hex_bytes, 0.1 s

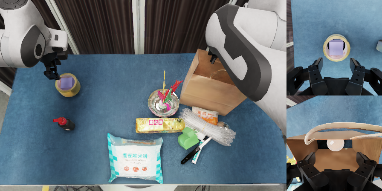R 269 605 361, -1 100 1, 94 2 -33, 85. L -342 710 406, -5 100 -2, 11 -1 -99, 58. Camera 872, -1 92 38, 100 1 0

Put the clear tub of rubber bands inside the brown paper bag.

8027FF7AF800800800000800800800800800800524
